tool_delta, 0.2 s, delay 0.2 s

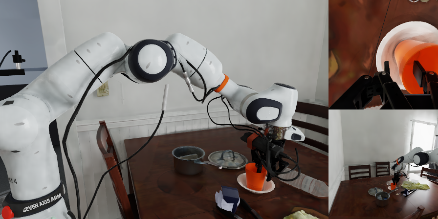R 365 446 719, -9 99 10, -51 -13 85, 40. Camera 527, -1 24 97, 100 3 0

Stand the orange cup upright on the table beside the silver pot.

R500500503502498500460
